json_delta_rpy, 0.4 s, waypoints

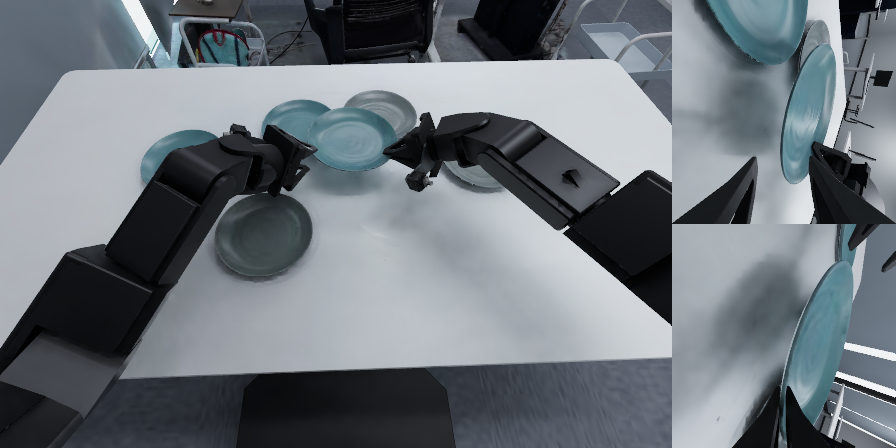R 643 -79 75, 35 76 -55, 25 49 83, 4. L 603 81 100, 60 -58 -55, 39 -39 83, 39. Base. Camera 219 27 518, 50 0 -86, 0 -100 0

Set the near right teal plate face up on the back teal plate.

{"right": {"grip": 0.00}, "left": {"position": {"x": 11.4, "y": -15.2, "z": -14.3}, "rotation": {"roll": 0.3, "pitch": 0.7, "yaw": 0.1}, "grip": 0.36}, "base": {"forward": -0.1, "left": -0.1, "turn_left": 0.0}}
